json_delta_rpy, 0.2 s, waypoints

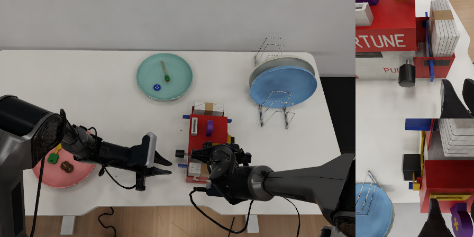R 264 -123 146, 63 -5 -78, 8 100 0, 40. L 223 13 89, -7 -85 -52, -100 8 0, 18. Camera -2 1 854, 44 -2 -90, -1 -100 2

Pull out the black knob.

{"right": {"position": {"x": -9.0, "y": 2.2, "z": 37.4}, "rotation": {"roll": 0.4, "pitch": 0.9, "yaw": -0.2}}, "left": {"position": {"x": 33.4, "y": 3.4, "z": 22.2}, "rotation": {"roll": 1.4, "pitch": 0.0, "yaw": -0.6}, "grip": 0.40}}
